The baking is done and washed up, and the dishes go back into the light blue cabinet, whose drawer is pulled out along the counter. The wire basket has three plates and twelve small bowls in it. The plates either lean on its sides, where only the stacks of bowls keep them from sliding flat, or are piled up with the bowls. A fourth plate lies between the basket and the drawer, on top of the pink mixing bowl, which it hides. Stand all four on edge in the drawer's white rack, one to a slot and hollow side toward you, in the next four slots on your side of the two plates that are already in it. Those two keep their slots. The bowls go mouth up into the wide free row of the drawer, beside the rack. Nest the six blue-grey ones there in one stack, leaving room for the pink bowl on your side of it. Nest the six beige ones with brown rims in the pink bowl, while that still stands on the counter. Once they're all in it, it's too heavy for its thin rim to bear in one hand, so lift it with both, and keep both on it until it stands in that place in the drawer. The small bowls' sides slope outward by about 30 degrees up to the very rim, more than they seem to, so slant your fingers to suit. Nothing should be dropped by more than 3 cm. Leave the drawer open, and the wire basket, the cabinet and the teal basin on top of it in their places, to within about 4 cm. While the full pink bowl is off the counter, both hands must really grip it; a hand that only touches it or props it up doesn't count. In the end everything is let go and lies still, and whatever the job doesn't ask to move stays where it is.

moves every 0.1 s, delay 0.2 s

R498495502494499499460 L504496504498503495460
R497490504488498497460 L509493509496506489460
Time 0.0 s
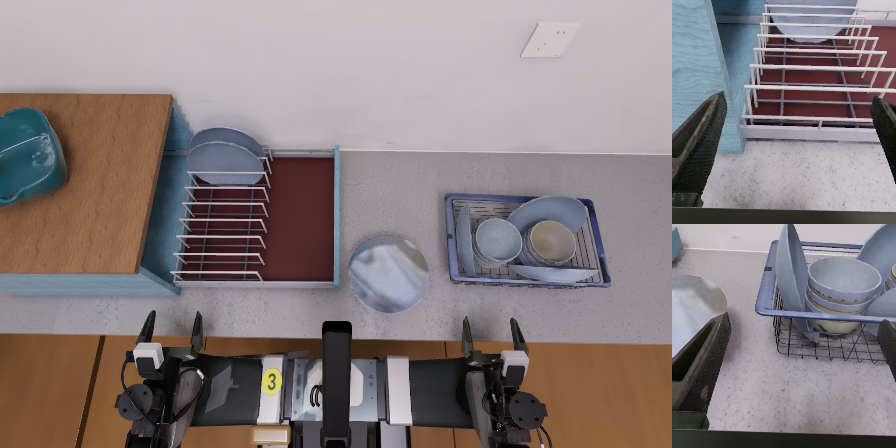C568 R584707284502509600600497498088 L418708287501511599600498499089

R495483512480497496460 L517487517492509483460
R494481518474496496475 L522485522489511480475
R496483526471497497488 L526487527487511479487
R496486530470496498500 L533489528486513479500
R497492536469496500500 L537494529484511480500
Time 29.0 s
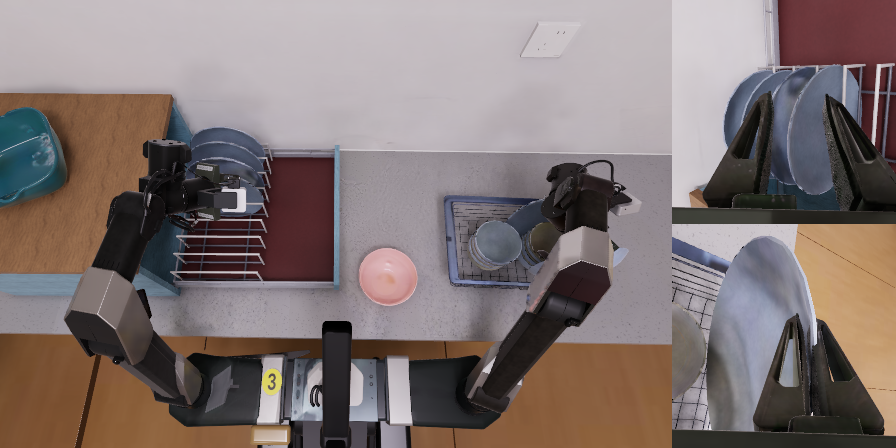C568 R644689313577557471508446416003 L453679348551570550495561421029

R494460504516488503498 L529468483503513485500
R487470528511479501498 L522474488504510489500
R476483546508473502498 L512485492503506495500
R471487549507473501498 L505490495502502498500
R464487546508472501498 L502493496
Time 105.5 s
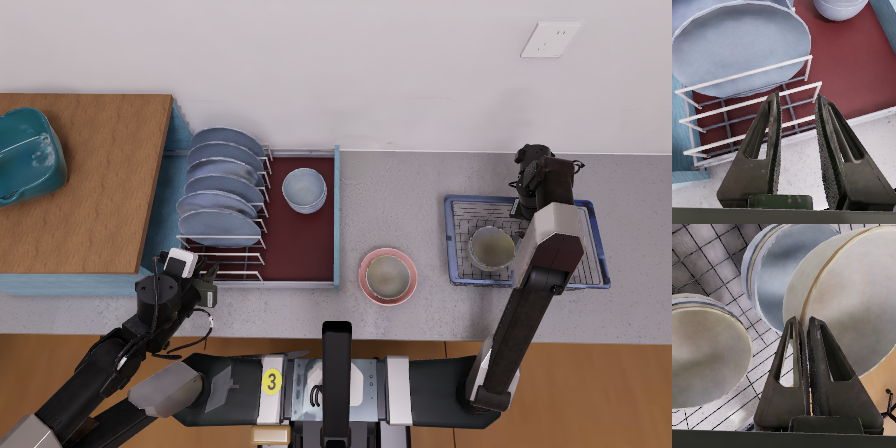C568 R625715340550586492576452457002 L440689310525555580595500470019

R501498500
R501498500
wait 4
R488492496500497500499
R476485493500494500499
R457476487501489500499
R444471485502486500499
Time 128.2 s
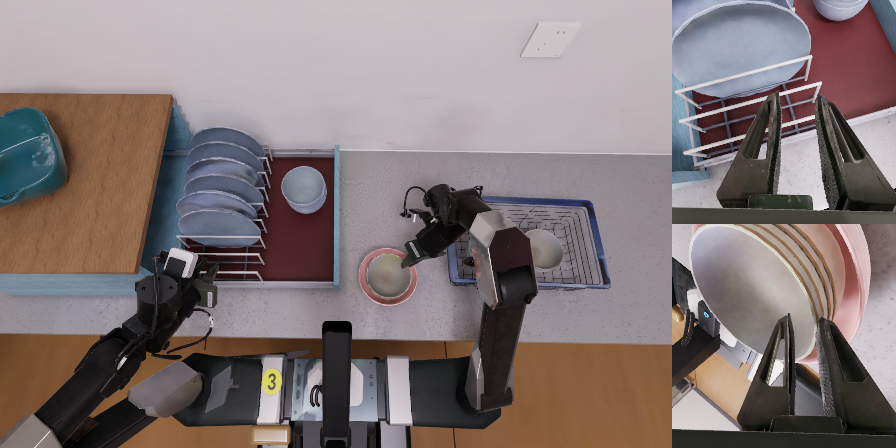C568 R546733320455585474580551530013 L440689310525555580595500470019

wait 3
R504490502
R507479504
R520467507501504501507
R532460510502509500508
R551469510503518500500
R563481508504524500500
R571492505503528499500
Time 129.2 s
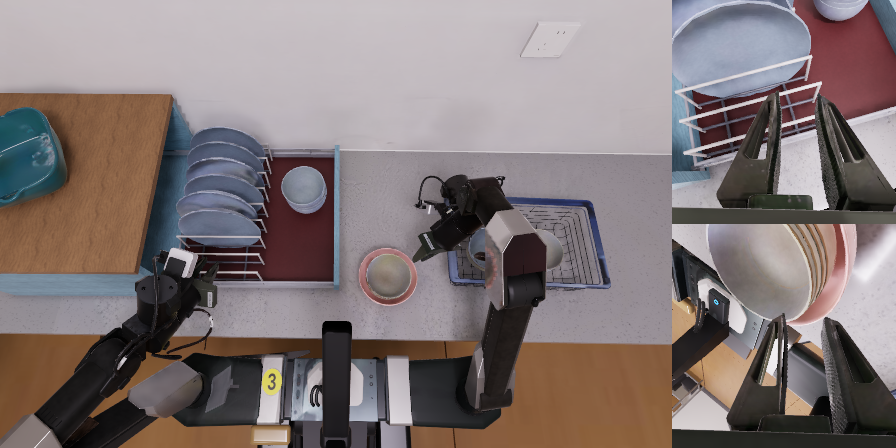C568 R554722322454586477582551525020 L440689310525555580595500470019

R572496505503528499500
R571502504503528499500
R571508504503528500500
R569515503502527500500
R569521503502526499500
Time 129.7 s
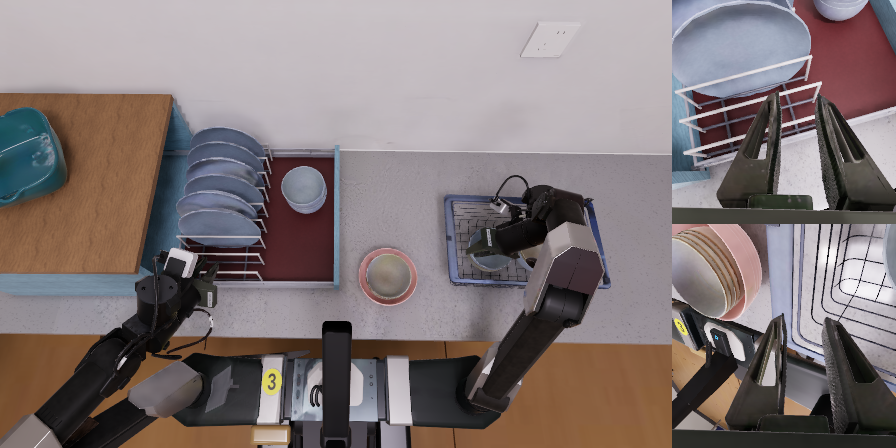C568 R583719324450587499587550494020 L440689310525555580595500470019

R562529503501524500500
R557534502501523501500
R532529502500514501500
R510523501499507501500
R498512501
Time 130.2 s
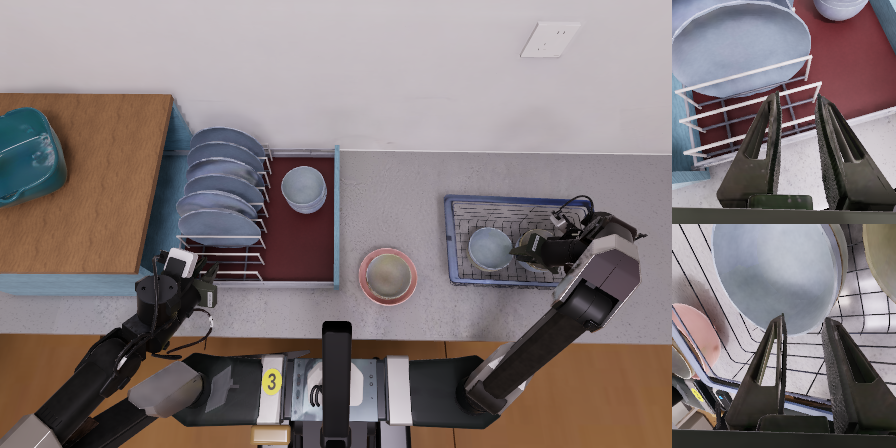C568 R615730326457587525577549460020 L440689310525555580595500470019

R497504500
hold
hold
hold
hold
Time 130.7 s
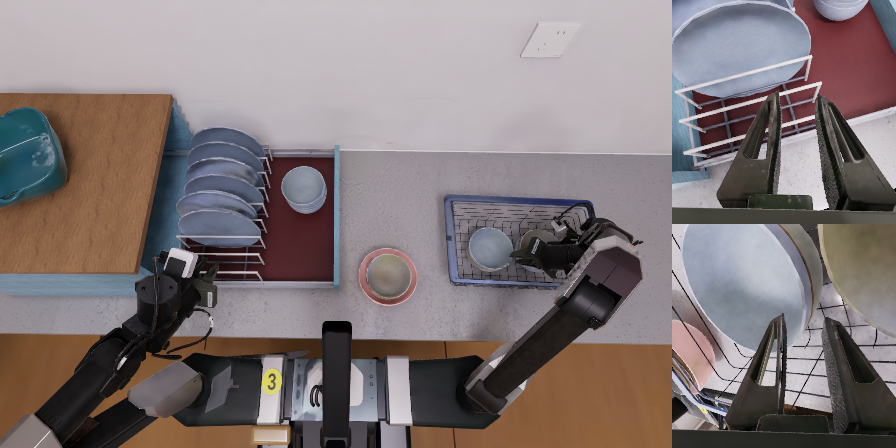C568 R616735326458587525575549457020 L440689310525555580595500470019

R497505502501500502500
R494510504502500503500
R494510502501500502492
R496508500499500501492
R499503500499500500483
R500501500500499500487
R501500500
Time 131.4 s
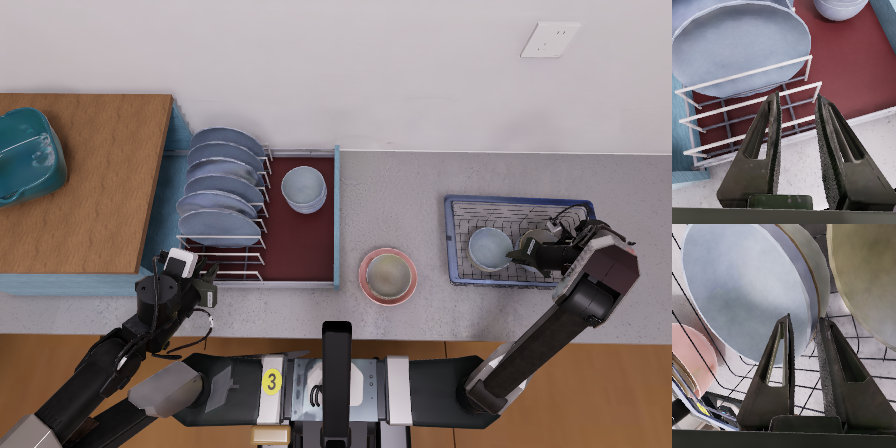C568 R615738327456585527574552458008 L440689310525555580595500470019

R501500499
R501491499
R501483500
R501471501
R501460502
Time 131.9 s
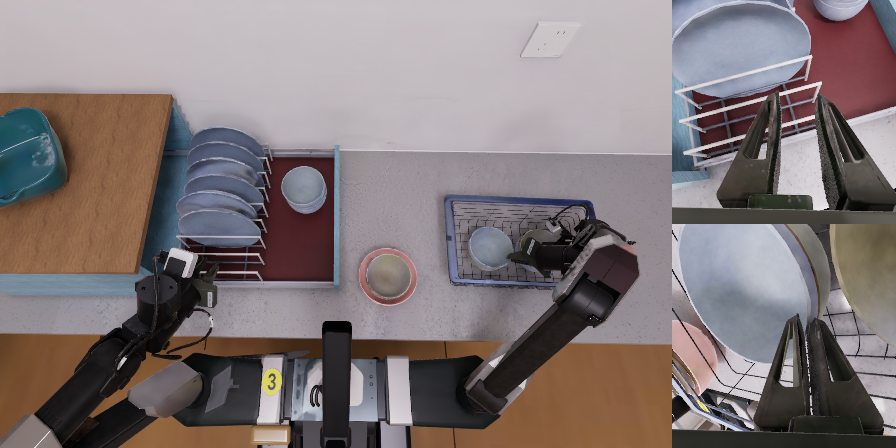C568 R614737327455585526574552458002 L440689310525555580595500470019

R502455502
R502455502
R502464501
R502472501
R502484500
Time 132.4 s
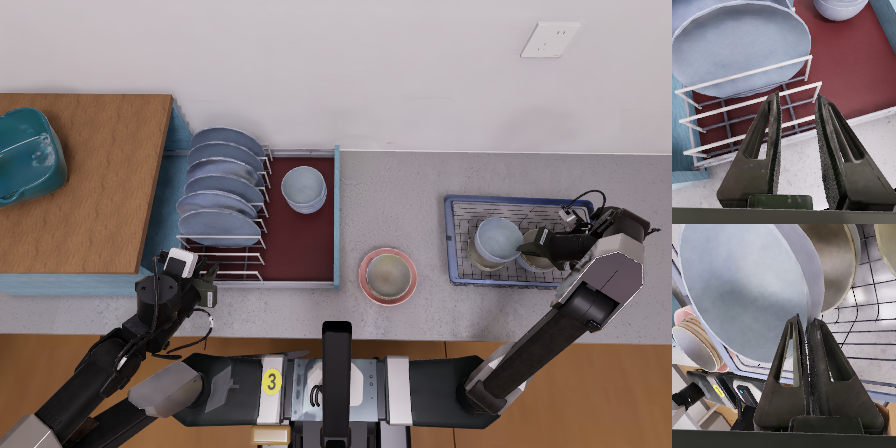C568 R614720327454585525574552458002 L440689310525555580595500470019

R502492500
R501496500
R500496500
R500497500
R500497499
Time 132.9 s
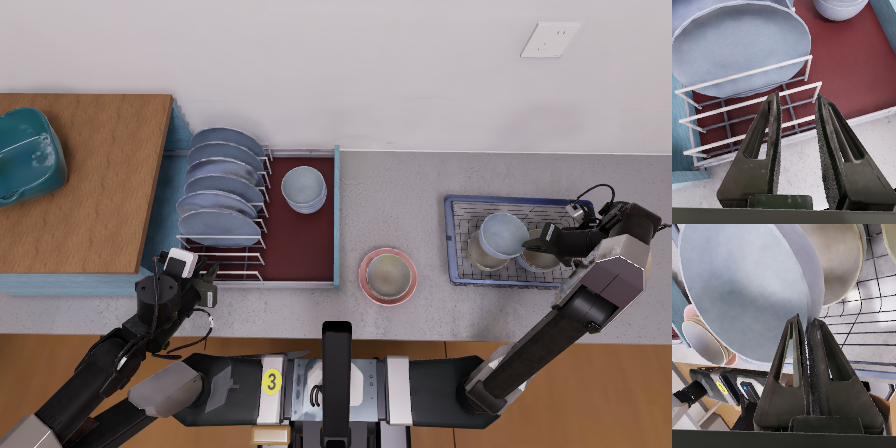C568 R614715328455586526575552458002 L440689310525555580595500470019

R500497500
R500498500
hold
hold
hold
hold
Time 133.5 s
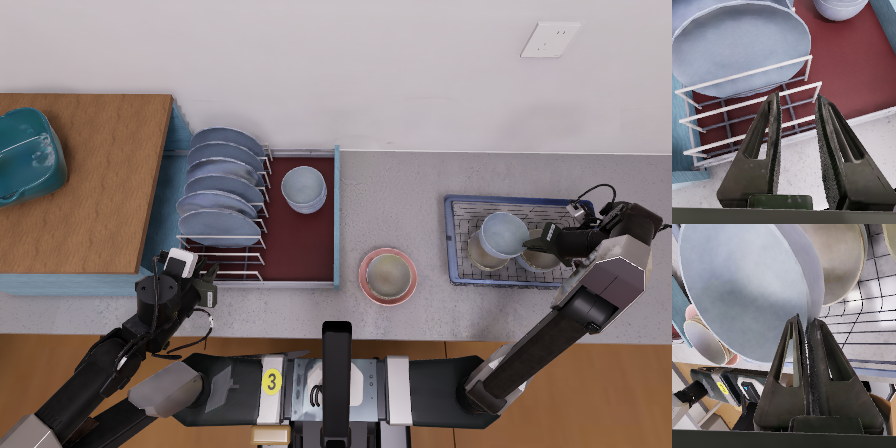C568 R614715327455585526574552458002 L440689310525555580595500470019

hold
R488493503500501501499
R475485506501502501499
R454475512503501500499
R440470515504501500499
R432468516505500500499
R431470515505499500499
R430474515505499500499
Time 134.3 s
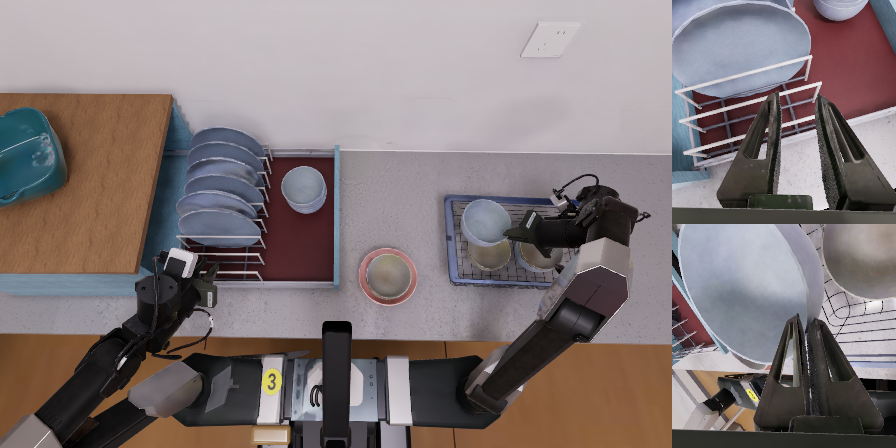C568 R598706333455584531569554452002 L440689310525555580595500470019

R429478515505499501499
R427482515505499501499
R427486516505500501499
R426490517505500501499
R425494516505499501499
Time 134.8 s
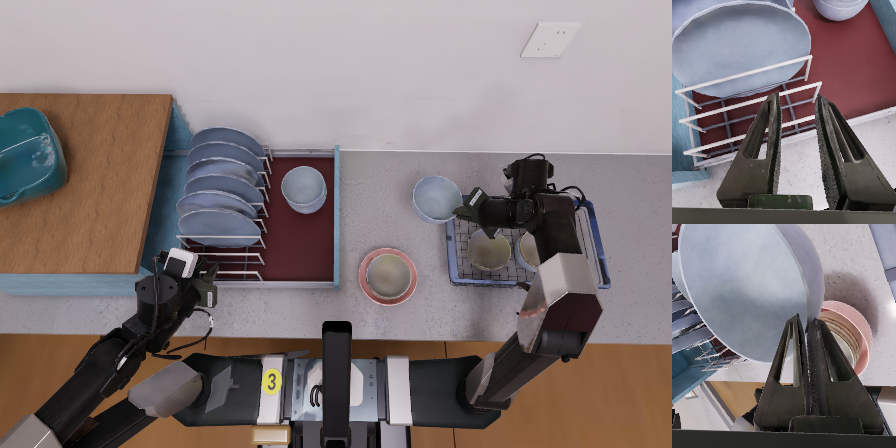C568 R567697341456582537564557449002 L440689310525555580595500470019

R424502517504499501499
R424508517504500502499
R425515518503501502499
R426519517503500501499
R426523517503501501499
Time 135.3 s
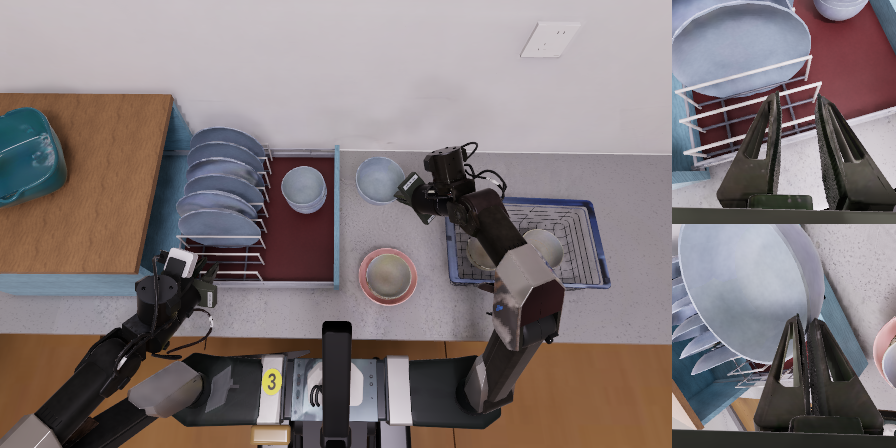C568 R537694350457578545560562450002 L440689310525555580595500470019

R426526517503502501499
R428531516502501501499
R429534516502501501499
R446544512499501498499
R462554506496501496499
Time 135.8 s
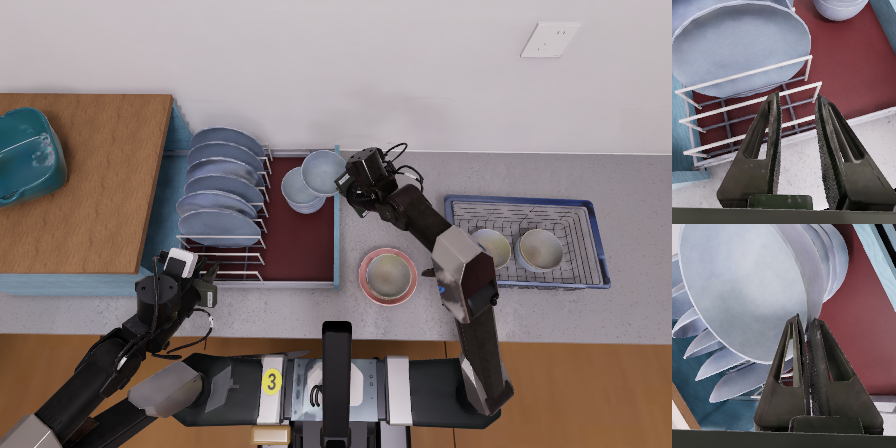C568 R502704359457575551555566449002 L440689310525555580595500470019

R482552502494501494499
R492542501495500494499
R497521502498500497499
R497506502
R497502501501500500514
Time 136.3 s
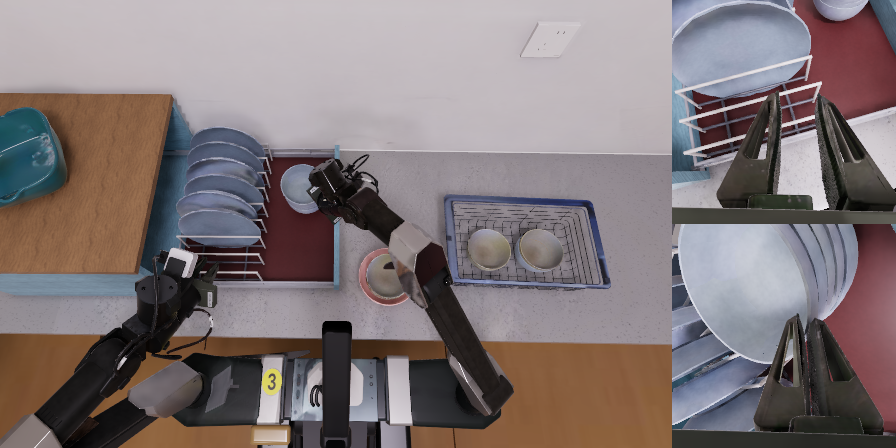C568 R491724362462581546559559444002 L440689310525555580595500470019

R498502501501500500511
R498503500500500499507
R499503499
R499503500
R499506499
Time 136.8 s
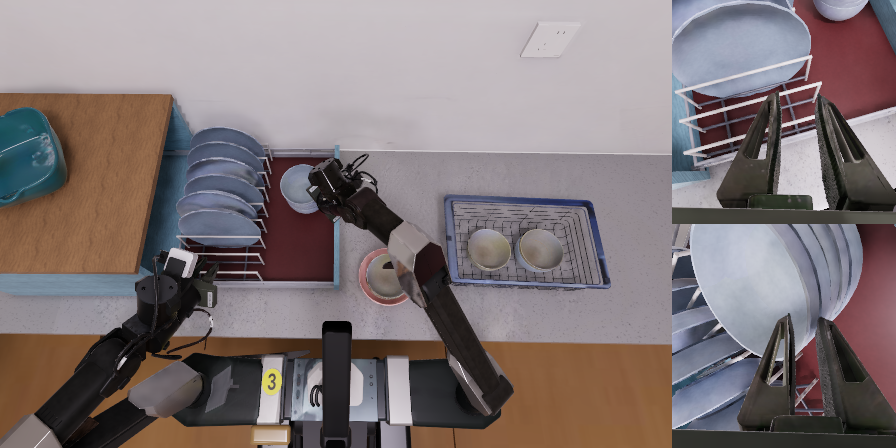C568 R490723363462580547558560445013 L440689310525555580595500470019

R499504499
hold
hold
hold
hold
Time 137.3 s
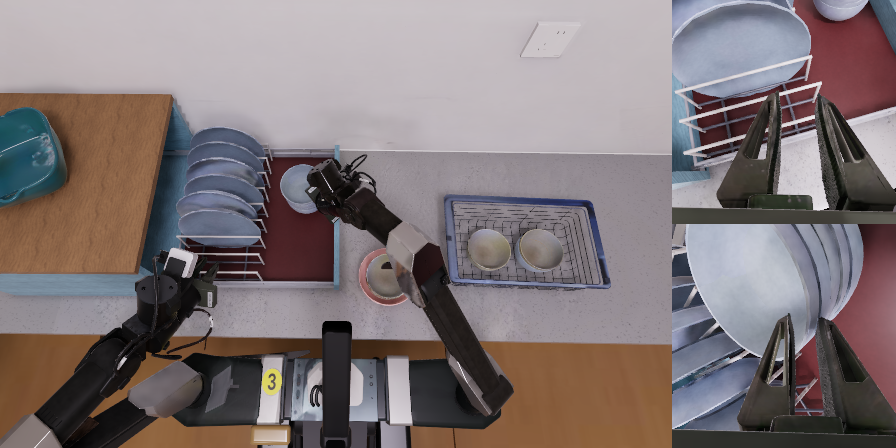C568 R490724362462580546559559445013 L440689310525555580595500470019

hold
R501491500501500501508
R501482499503500502508
R510468496503500502500
R519457492503500501500
R541464488500501495500
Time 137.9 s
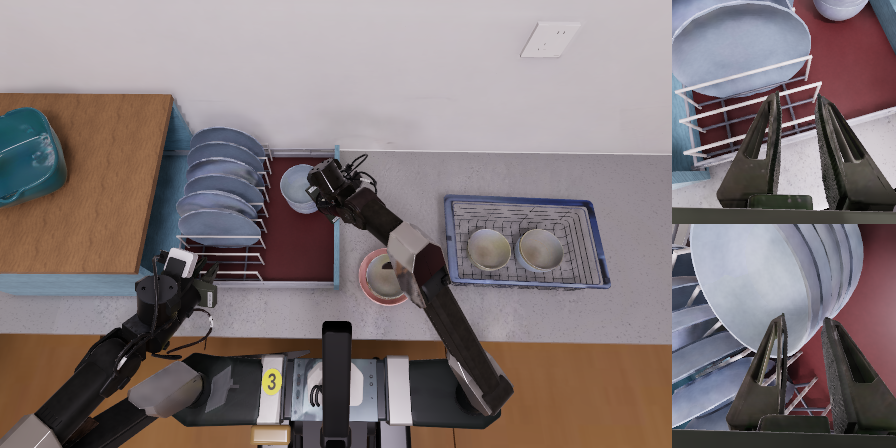C568 R490722362462580547559560445020 L440689310525555580595500470019

R560479485496502490500
R571490485494503487500
R572491486494503486500
R571491486493503486500
R571493487493503486500
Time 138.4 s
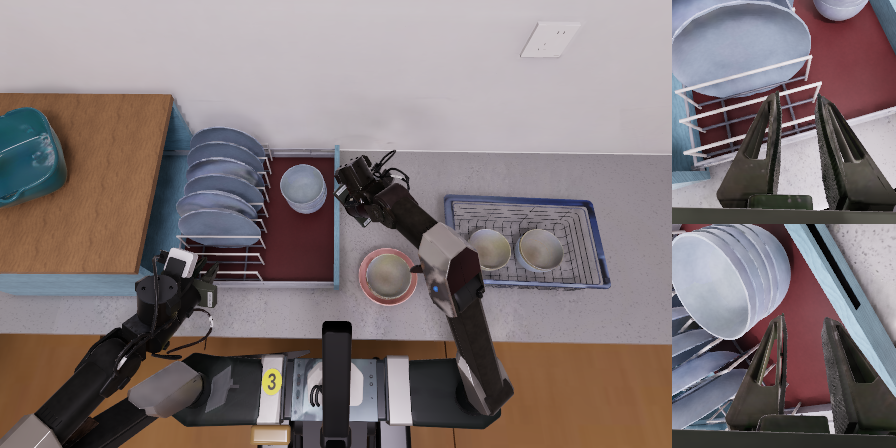C568 R512714354475588541567546443020 L440689310525555580595500470019

R571497488493503486500
R572500488493503486500
R572502490493503485500
R572503491493503485500
R571506493493503485500
